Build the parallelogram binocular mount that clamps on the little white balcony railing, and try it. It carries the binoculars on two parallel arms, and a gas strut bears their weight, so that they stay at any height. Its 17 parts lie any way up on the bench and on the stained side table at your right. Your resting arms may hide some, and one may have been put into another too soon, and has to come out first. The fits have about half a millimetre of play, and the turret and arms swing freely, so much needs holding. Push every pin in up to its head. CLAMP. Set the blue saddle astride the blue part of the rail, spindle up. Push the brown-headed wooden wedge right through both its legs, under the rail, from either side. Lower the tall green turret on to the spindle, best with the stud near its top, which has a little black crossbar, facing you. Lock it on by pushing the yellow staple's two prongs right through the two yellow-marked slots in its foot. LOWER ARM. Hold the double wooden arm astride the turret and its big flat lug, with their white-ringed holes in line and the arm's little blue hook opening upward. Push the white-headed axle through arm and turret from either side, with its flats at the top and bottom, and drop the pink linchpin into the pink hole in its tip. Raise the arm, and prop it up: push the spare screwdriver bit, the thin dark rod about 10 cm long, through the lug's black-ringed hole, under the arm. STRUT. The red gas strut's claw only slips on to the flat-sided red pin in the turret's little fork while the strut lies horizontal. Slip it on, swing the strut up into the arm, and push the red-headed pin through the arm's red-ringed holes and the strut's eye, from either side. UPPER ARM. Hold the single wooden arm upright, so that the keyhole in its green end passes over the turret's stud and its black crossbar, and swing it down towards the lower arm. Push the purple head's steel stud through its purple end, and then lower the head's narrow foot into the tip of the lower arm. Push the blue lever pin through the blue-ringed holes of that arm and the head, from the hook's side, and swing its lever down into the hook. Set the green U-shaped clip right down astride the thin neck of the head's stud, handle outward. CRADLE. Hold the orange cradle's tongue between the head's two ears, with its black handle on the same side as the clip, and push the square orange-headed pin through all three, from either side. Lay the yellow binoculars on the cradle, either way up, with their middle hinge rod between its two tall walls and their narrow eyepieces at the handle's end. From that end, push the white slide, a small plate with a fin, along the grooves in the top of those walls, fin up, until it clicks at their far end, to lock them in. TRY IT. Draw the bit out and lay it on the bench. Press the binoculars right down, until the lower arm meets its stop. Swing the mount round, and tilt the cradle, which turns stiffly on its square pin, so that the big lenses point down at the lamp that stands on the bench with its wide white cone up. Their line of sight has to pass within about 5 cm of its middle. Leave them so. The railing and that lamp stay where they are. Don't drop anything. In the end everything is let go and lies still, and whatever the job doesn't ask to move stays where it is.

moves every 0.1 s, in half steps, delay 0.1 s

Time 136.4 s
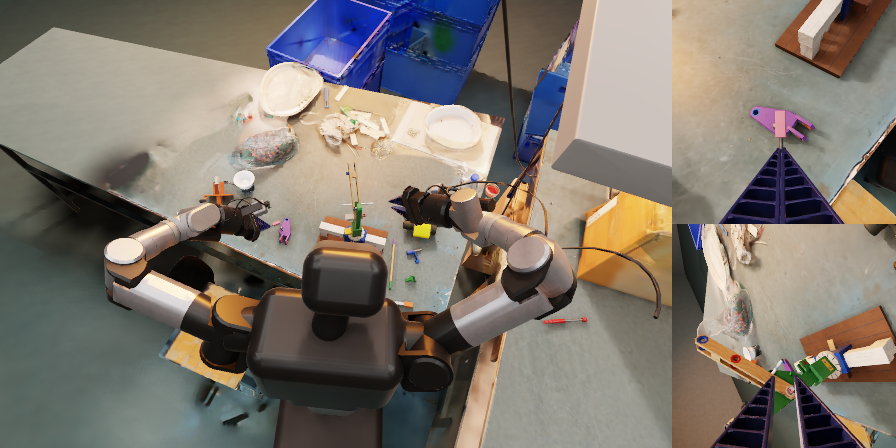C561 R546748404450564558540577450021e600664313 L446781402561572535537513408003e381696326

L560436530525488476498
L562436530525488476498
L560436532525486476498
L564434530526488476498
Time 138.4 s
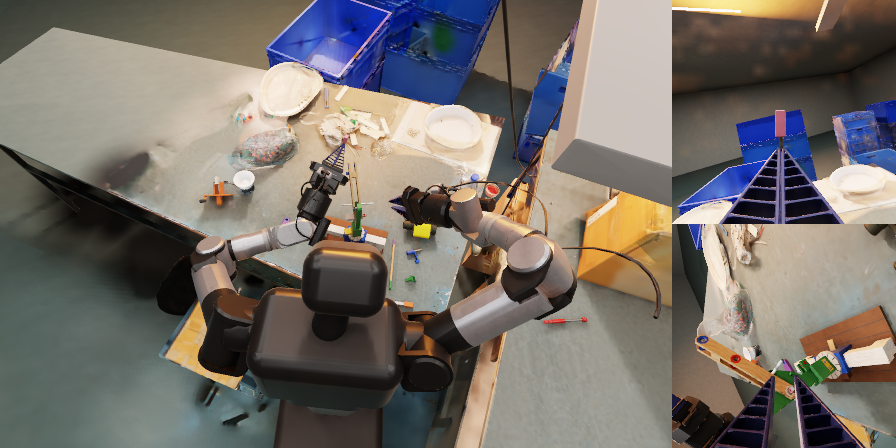C561 R546748404450564558540577450021e600664313 L508712435543455578590519462003e418741351

L496502506
Le504508496
hold
L498502502
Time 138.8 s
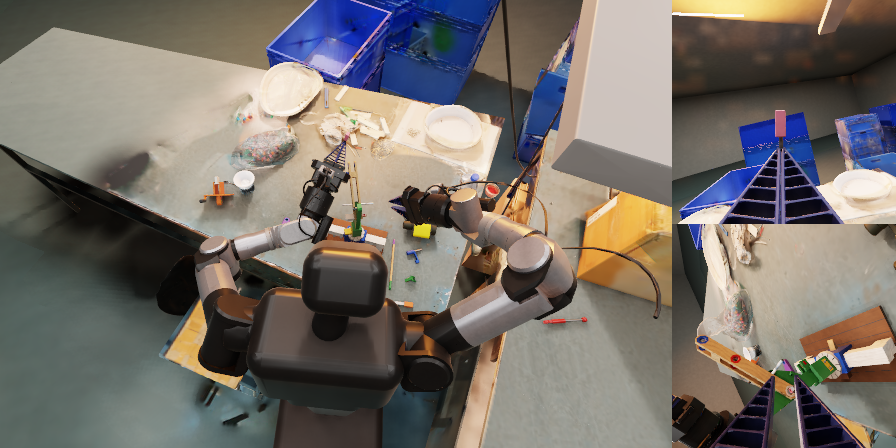C561 R546748404450564558540577450021e600664313 L508711436542453578591519463003e420742351

hold
hold
R495456514505504514500
R490410531510510527500
R490386537514512533500
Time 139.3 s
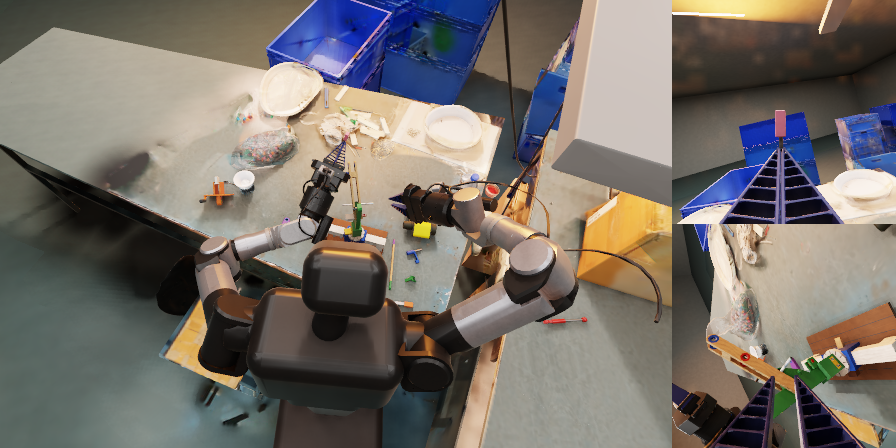C561 R545742405447559561534580451021e601664311 L508711437541454578591519463003e420743351

R490386531514510533500
R494388528514508533500
R496386526516506533500
R503386520516506533500
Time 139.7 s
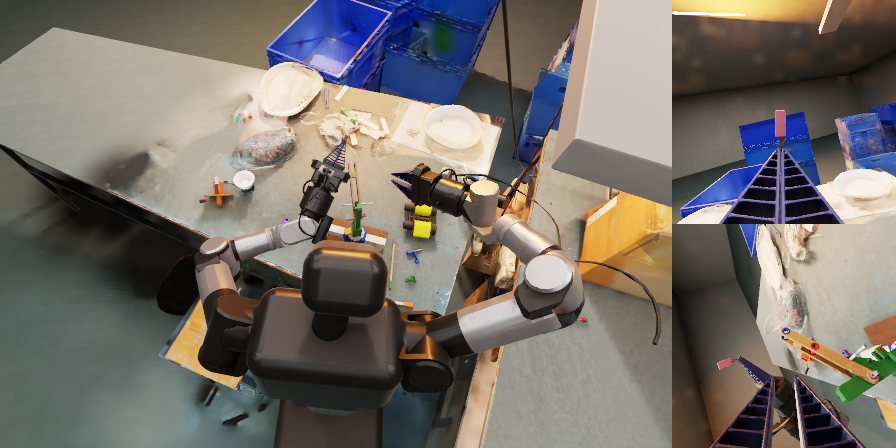C561 R544719412439538570509590458021e606668305 L508711437541454578591519463003e420743351

R509386513514506533500
R513386509516506533500
R512384507516504533500
R518388503516504533500e509512483
